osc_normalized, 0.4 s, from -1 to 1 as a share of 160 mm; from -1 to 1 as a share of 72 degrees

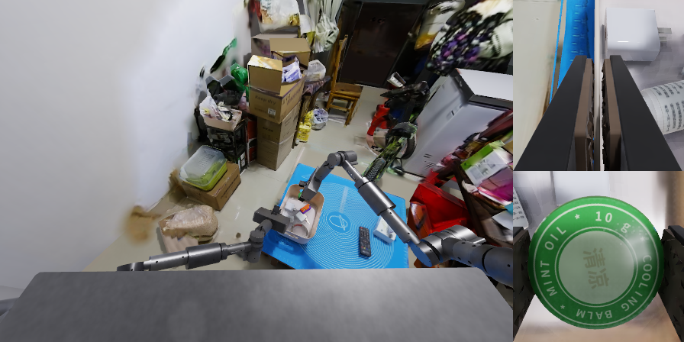R 585 -240 154, 10 18 -98, 86 -51 -1, 45. L 520 -111 107, 67 -38 -64, -45 -89 7, 2. Base. Camera 84 1 912, 66 0 -75, -1 -100 -1

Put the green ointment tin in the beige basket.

[0.043, 0.244, -0.009, -0.002, -0.006, 0.057, 1.00, 0.000, 0.000, 0.000, 0.000, 0.000, 0.000, 1.00, 0.000, 0.000, 0.000]
